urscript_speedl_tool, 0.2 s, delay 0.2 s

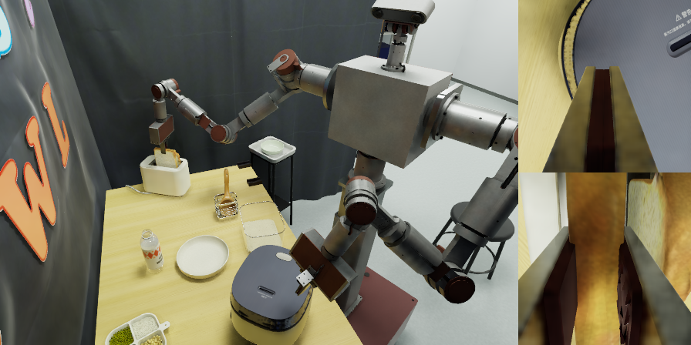R -459 766 1310, -8 100 2, 21 0 98, 13. L 110 714 501, -35 94 3, -60 -24 76, 0. Base. Camera 1010, 0 56 83, 100 0 0

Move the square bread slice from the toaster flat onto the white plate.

speedl(in_tool([0.007, 0.001, -0.052, 0.00, 0.00, 0.00]), a=5) # right
rq_move(222) # right
speedl(in_tool([0.000, 0.000, 0.000, 0.00, 0.00, 0.00]), a=5) # left
rq_move(255) # left
set_base([0.000, 0.000, 0.00])
